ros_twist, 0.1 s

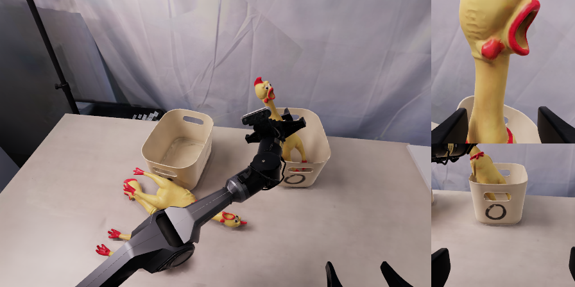R 176 -279 192, 97 10 -23, 11 -99 2, 100. L 562 -129 236, 98 -15 -12, -6 -83 55, 58. Camera -21 -25 727, 68 8 -73, 12 -99 0

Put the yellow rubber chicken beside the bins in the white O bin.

right_twist: {linear: {x: 0.000, y: 0.000, z: 0.000}, angular: {x: 0.00, y: 0.00, z: 0.00}}
right_gripper: {position: 0.100}
left_twist: {linear: {x: 0.000, y: 0.000, z: 0.000}, angular: {x: 0.00, y: 0.00, z: 0.00}}
left_gripper: {position: 0.058}
